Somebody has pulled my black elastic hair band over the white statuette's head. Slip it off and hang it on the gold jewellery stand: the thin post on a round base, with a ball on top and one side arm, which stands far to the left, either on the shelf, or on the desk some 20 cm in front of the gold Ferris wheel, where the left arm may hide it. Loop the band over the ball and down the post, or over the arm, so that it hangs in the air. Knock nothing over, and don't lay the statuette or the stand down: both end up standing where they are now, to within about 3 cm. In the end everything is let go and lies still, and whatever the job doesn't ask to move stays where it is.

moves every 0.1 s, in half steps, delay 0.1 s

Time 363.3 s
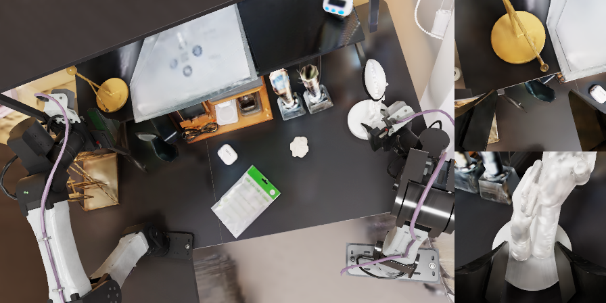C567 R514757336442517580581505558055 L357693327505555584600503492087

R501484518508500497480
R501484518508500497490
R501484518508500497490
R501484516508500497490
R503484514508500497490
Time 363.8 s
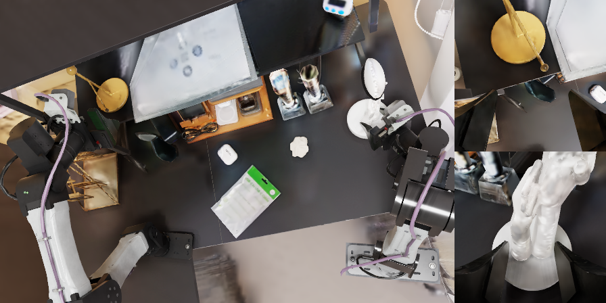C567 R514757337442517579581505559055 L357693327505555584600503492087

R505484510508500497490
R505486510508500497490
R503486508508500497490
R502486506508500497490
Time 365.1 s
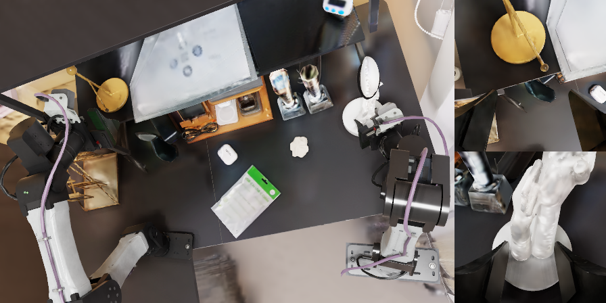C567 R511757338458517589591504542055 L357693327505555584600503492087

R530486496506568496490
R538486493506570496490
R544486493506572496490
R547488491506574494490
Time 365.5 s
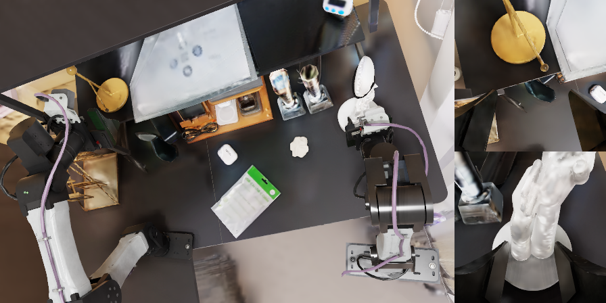C567 R508757338480518596598503520055 L357693327505555584600503492087

R551488486506574494490
R553488486504576494490
R555490488504578496490
R556492492504582496490
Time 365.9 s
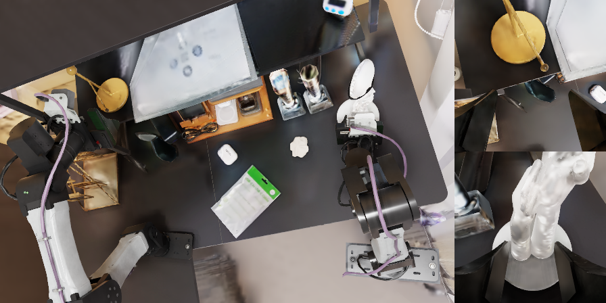C567 R507757338505517598600501494055 L357693327505555584600503492087

R553494490502584496490
R549500488500586496490
R549512480496586496490
R550522474494580494490
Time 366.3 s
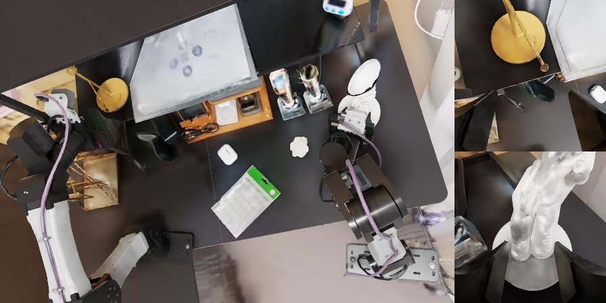C567 R507754340535513593593502464055 L357693327505555584600503492087

R552528466489574493490
R551530460487564489490
R547528458485556487490
R543526459485542485490
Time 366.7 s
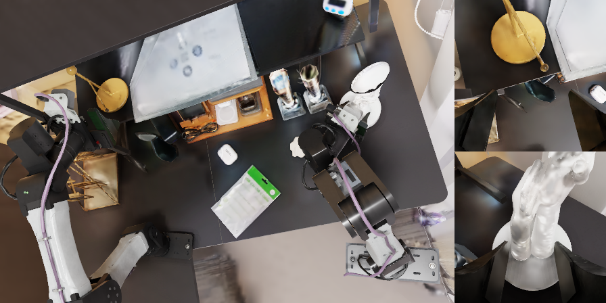C567 R508754341558514580580508441055 L357693327505555584600503492087

R541526457483532481490
R541522457482524479490
R539518461482522479490
R535514463485520481490
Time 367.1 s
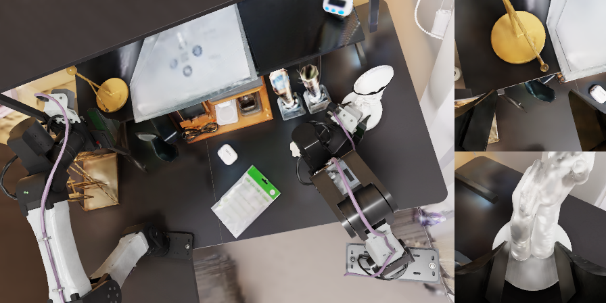C567 R509755340564515576575508435055 L357693327505555584600503492087

R536512465487520481490
R534508467487518481490
R528506474489516483490
R522504478491512487490
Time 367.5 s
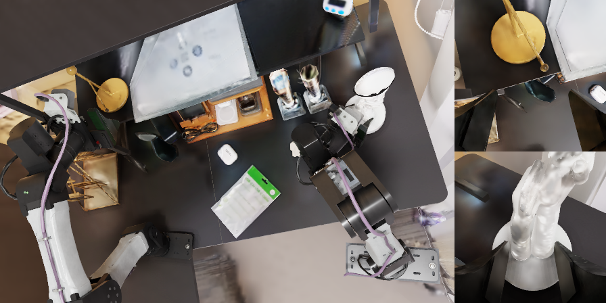C567 R511757338567516572573504432055 L357693327505555584600503492087

R515502485495508490490
R509502489496506494490
R506502494
R504502496
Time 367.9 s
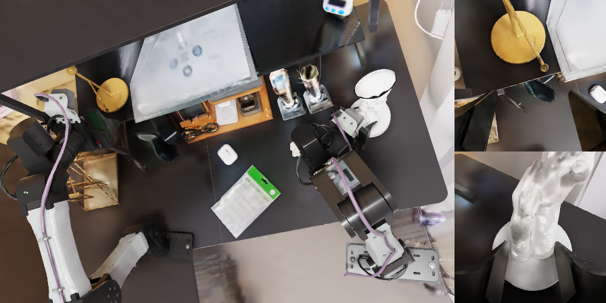C567 R513757336571514569570499428055 L357693327505555584600503492087

R502504498
R502504498
R502502498
R502506498
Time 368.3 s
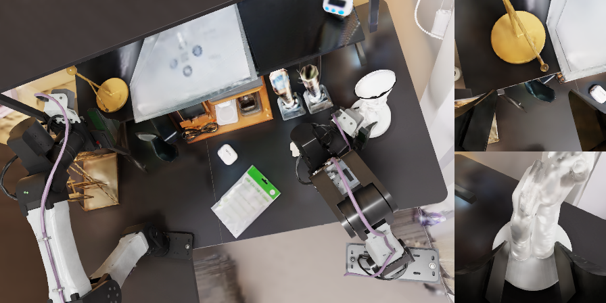C567 R513756336571514569569499428055 L357693327505555584600503492087

R502508498
R502508498498498498516
R502508498498498498516
R500508498498498498513
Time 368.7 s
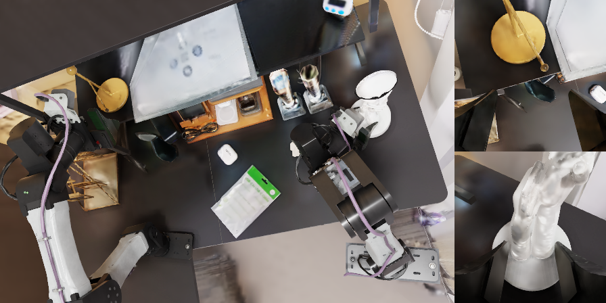C567 R514756336572513568568499427063 L357693327505555584600503492087

R496514500494494500500
R494518502494492500500
R494518502494492500500
R494516504494482500500
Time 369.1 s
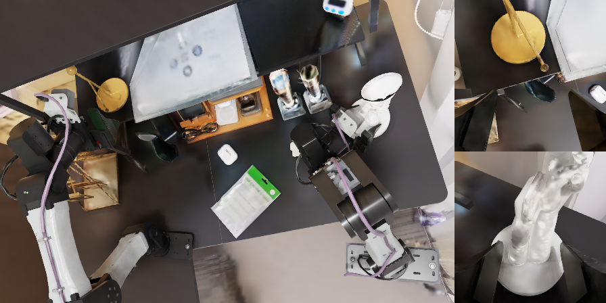C567 R514755336574512566567500426069 L357693327505555584600503492087

R496516504494474500500
R498510506494464500500
R497502512498456502500
R499494520500446502500
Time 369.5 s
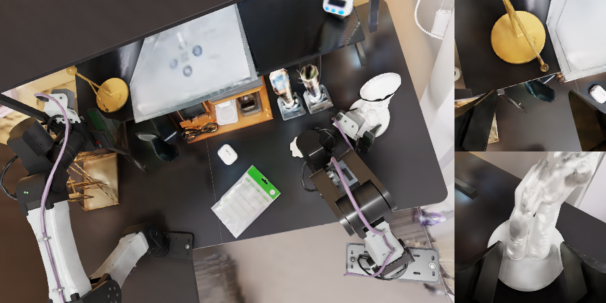C567 R514757335566514574575497434069 L357693327505555584600503492087

R498488522502438504500
R496484522502434502500
R491480521502432500500
R489478517504436498500
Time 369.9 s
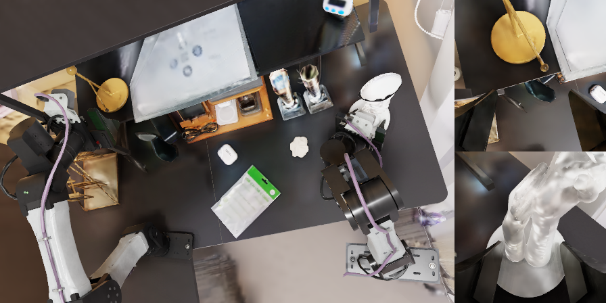C567 R516758337544517588590499456069 L357693327505555584600503492087

R487476513504440500500
R483476509506456500500
R480476505506470500500
R480476503508482499492
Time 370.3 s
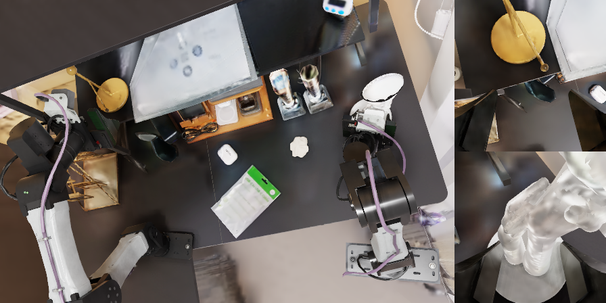C567 R516759339523519595597498477069 L357693327505555584600503492087

R486474503508486501492
R490474503510490503495
R492474503510492503500
R496476502510496503500
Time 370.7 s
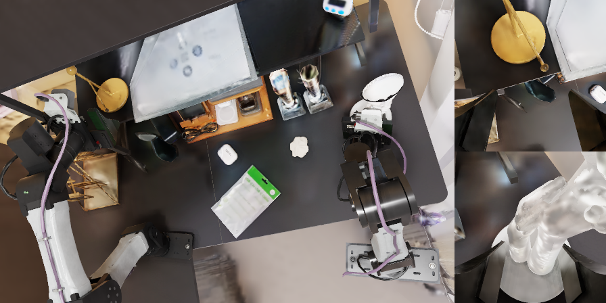C567 R515758339519519596598497482062 L357693327505555584600503492087

R498480504508498503500
R500488502504498502471
R500494500502500502471
R500500500500500500482
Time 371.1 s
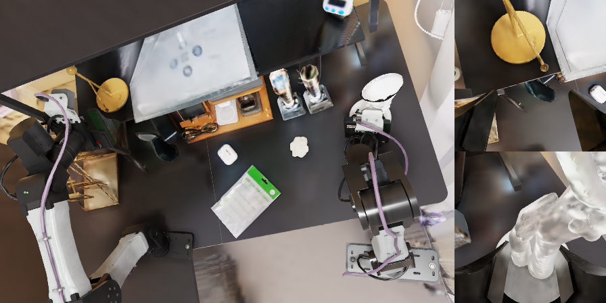C567 R514756339517515597599499483052 L357693327505555584600503492087

R500500500500500502481
R500500500500500502481
R500498500500512502490
R500496498500522500490
R504494498500538500490
R508494501500552500490
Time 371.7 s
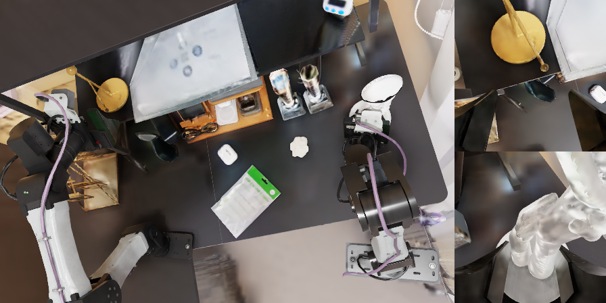C567 R514756339520515597598498480052 L357693327505555584600503492087

R512494503500564500490
R518494501500572500490
R524496496502574500490
R529498492504576500490
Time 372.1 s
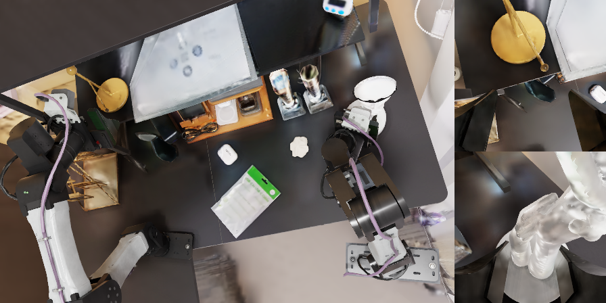C567 R512756340541517590591498459052 L357693327505555584600503492087

R529500488504570498490
R525502488504562498490
R521502486504544496490
R519502485504532494490
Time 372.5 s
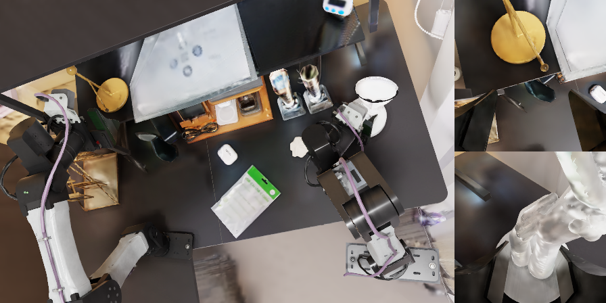C567 R513756340562517577578499438052 L357693327505555584600503492087

R517502485501524492490
R513502487501520492490
R509500491499516492490
R507502491499516492490
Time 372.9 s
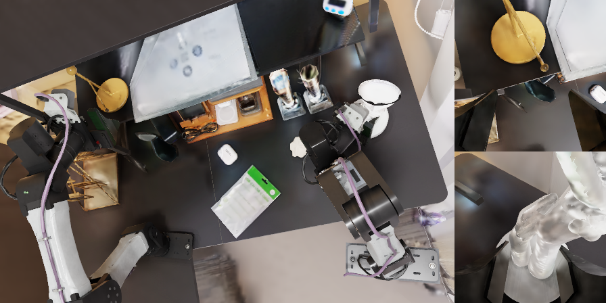C567 R515755339566516573574500433052 L357693327505555584600503492087

R508500493499514492490
R509500491500510494490
R510500493500508496490
R508500493
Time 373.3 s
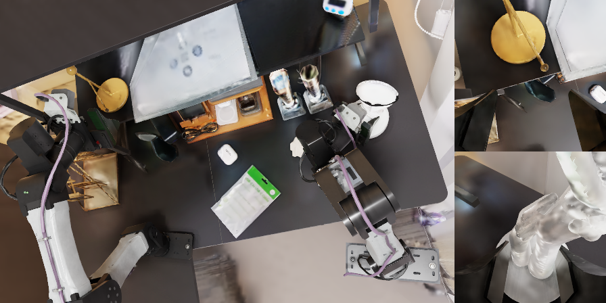C567 R515756339570515570571499430052 L357693327505555584600503492087

R506500496
hold
hold
hold
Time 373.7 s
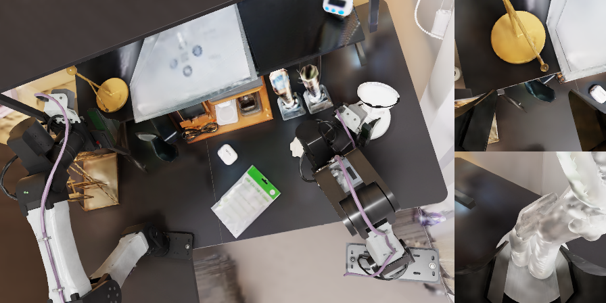C567 R515756338571514569570499428052 L357693327505555584600503492087

hold
R500502500496498496490
R500504500494498494490
R500504500494498494524
R500504500494498494524
R500504500496496496520
R496508500494494498500
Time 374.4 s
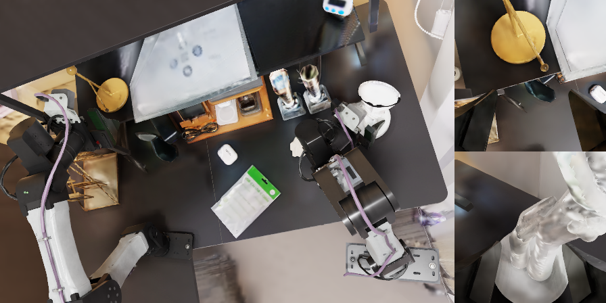C567 R516755338573513567568496427075 L357693327505555584600503492087

R496510500496494500500
R496512500496494500500
R496512500496494500500
R487508489494484504500 L514502499502502504483
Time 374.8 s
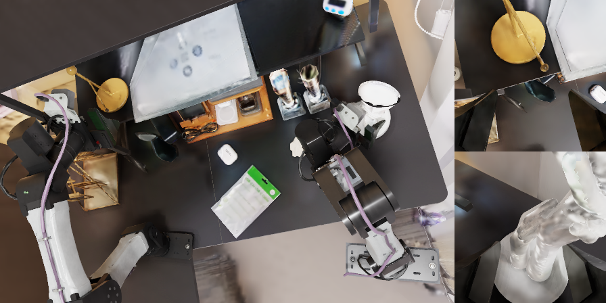C567 R516755338573512567568495427076 L357693327505555584600503492087

R478502480495472508500 L528504496505504508483
R465488460491454515500 L554508494511508517472
R450464453494440523500 L570504491520510525482
R457448455490440525500 L576494490528508528471
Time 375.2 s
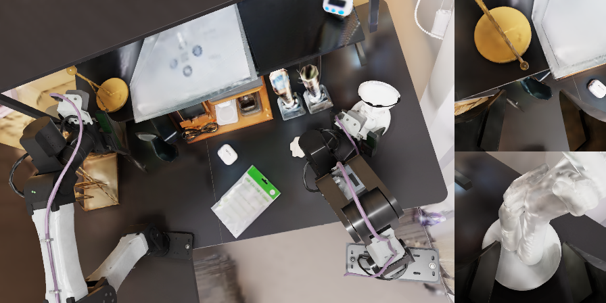C567 R514757333562519576578492438076 L365697326509556582598507484059

R469452456481444519500 L568488495532502530481
R483466455469450510500 L564486501534498530472
R494480448460454505500 L562488503536496529482
R508490441454458501500 L570488503540496531484
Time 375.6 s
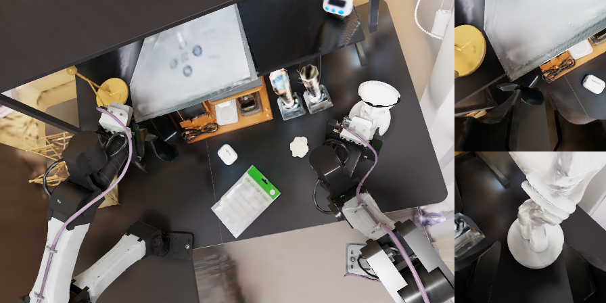C567 R509743327537525589592504460076 L383700322514550586592526470024

R510492439452458499500 L578486502542496531494
R512472441452460503500 L596486501547500537500
R514452443454462505500 L613490504549502543500
R528424444454470507500 L625498503550506547500
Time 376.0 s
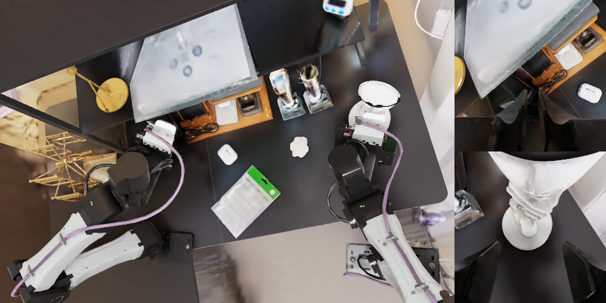C567 R513737321523541588597501475076 L402702319518537591581547465013

R538406443454476507500 L626496501550506547500
R548390444454484507500 L622488497549508541500
R552382442456488507500 L620476495549510537500
R544384445458490507500 L622480493547512537500
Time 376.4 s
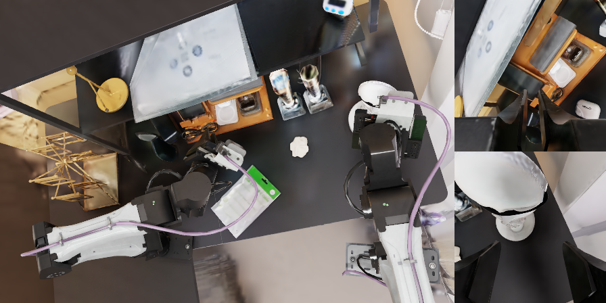C567 R523716318518553583598501479076 L426708318522524595559574468013

R536390447460490507500 L626486491543514539500
R525394454468490506500 L634488488543516541500
R519392461475492508500 L643482486543520541500
R511396463482494507500 L655472483545522539500
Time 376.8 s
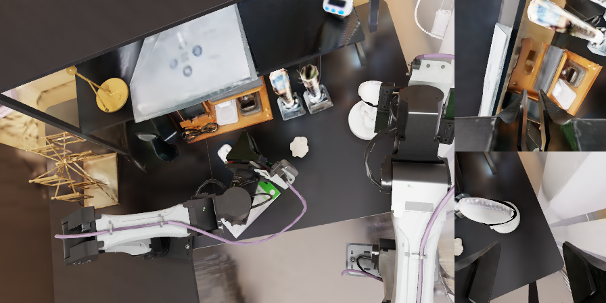C567 R533693317518564575597499478076 L448714316529514595533591477013

R508400467486494507500 L663468480545526539500
R502432466486496507500 L665474478541524535500
R498456466486496507500 L665482476537524533500
R491486465488496507500 L661488476528522526500
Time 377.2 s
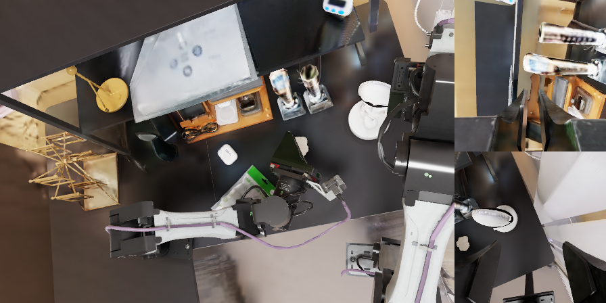C567 R536676318518565574598499478076 L473715314538504593510599492013

R490498469490496507500 L655496477522518522500
R490504473494498506500 L635498486515514515500
R492498478 L618506493509510511500
R495494482 L589512510505508512500
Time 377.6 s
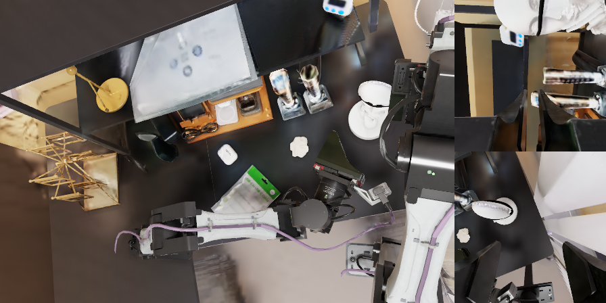C567 R536675316516569571598499479076 L496714312543498590504600501013

R495492482 L570516523503506512500
R495492484 L550518532503506514500
R493490488 L543518537501506514500
R495490492 L528518532501504512500
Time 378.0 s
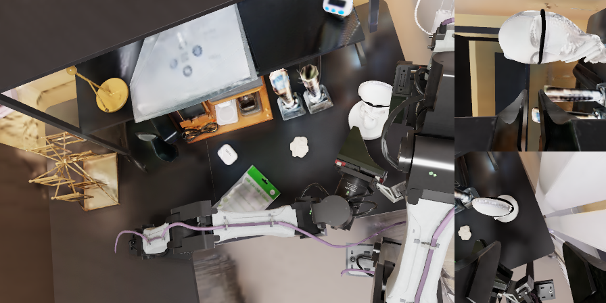C567 R536676315515570570598500479076 L506714314545497589503600502013

R497490492 L522518520501504512500
R498492494 L517520507501506510500
R500494496 L518520501501506510500
L516520501501506508500
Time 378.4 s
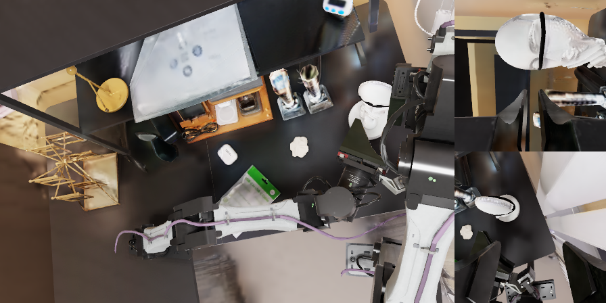C567 R535675313514569571598501480076 L507714318544497590502600502013

L516520501501506508500
L514516501500504506500
L508510501
L504500502
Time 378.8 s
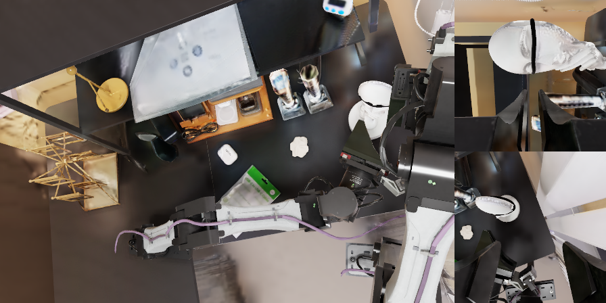C567 R535674313514569571598501480076 L508717318546499589498600502013

L500494502
L498494502
L498496502
hold
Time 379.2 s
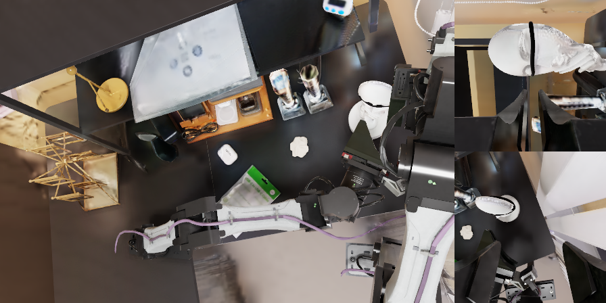C567 R535674313514569571598501480076 L509716318547499588498600502013

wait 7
L511498509
L521498518
L530502524
L530516524
L525524516501502508500
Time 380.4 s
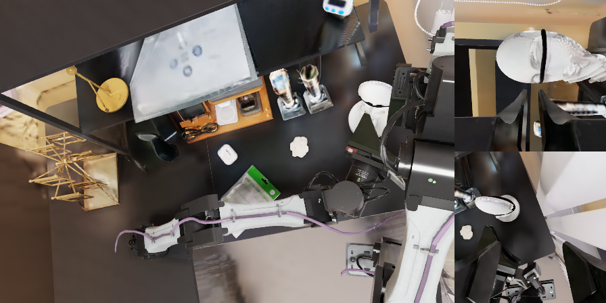C567 R535675313514569571598501480076 L512713321546496589502600503013

L521524513499504510500
L517520511499504510500
L513514509498504506500
L513512509
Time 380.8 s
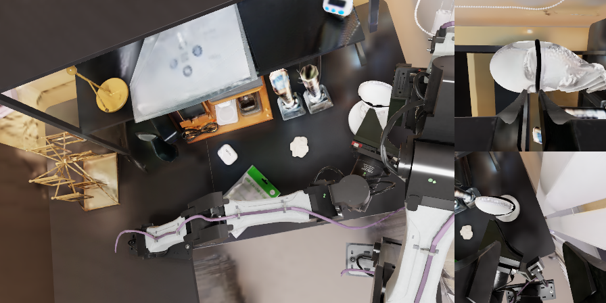C567 R535675313514569571598501480076 L514715323546497589500600503013

L513516511
L513518507
L511518507498502506500
L511516509
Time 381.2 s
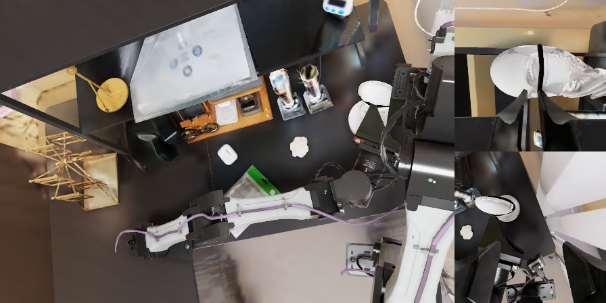C567 R535675313514569571598501480076 L515714325546497589500600503013

L511514507
L511514509
L507514508
L507514508
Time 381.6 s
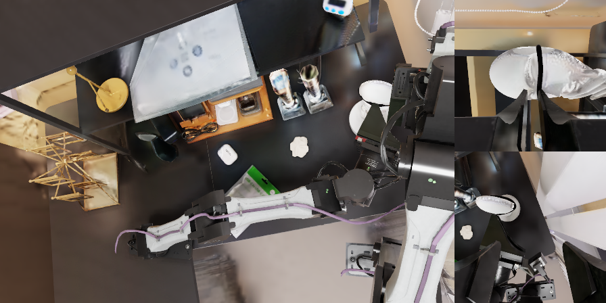C567 R535675313514569571598501480076 L516714326546498589499600503013

L504516506500502502487
L504516506500502502487
L502514506
L502510506
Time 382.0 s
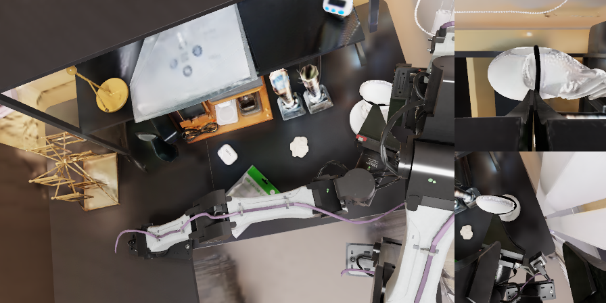C567 R535675313514569571598501480076 L516715326546498589499600503000

L502510504
L502510504
L502510504
L500510502
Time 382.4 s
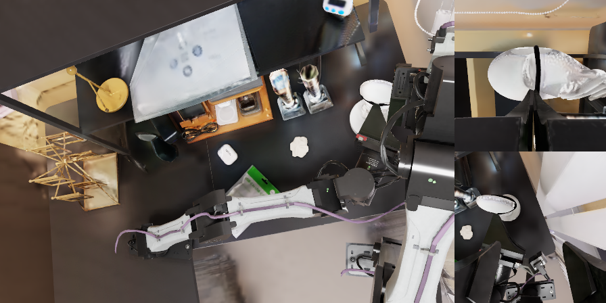C567 R535675313514569571598501480076 L517715326546498589499600503000

L500510502
L500510502
L500510502
L500510502
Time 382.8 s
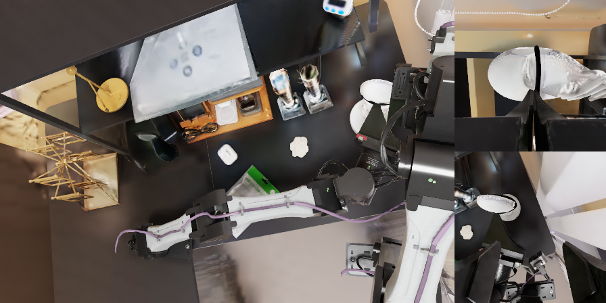C567 R535675313514569571598501480076 L517715326547497588500600503000

L500508500
L500506500
L498504500
hold
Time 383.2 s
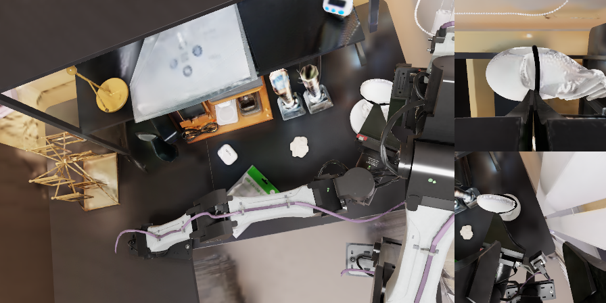C567 R535675313514569571598501480076 L517716326547498588499600503000

hold
hold
hold
hold
L498504500
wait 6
L498498496
L495496492
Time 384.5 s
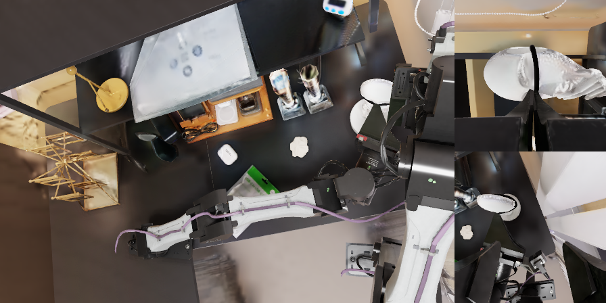C567 R535675313514569571598501480076 L517716326547498588498600503000

L493494484
L492486478
L496470470501500492500
L501456464501502488500
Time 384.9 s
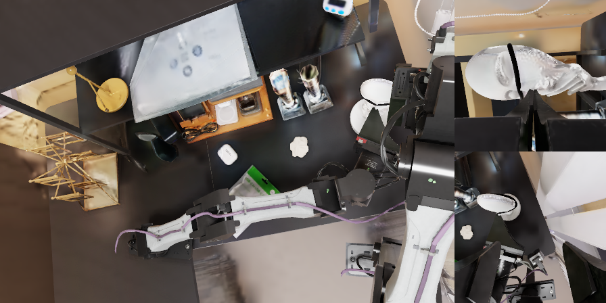C567 R535675313514569571598501480076 L516723326547502588492600502000

L506452468503500486514
L508450469503500484511
L510448473503500484509
L513448479503500484500
